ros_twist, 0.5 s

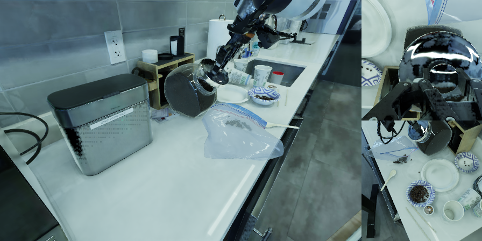R 591 144 211, 40 20 -90, -46 89 -1, 42. Camera 89 559 400, 74 -38 -55, -46 -89 0

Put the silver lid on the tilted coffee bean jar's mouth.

twist: {linear: {x: 0.017, y: 0.010, z: -0.024}, angular: {x: 0.00, y: 0.00, z: 0.00}}
gripper: {position: 0.002}
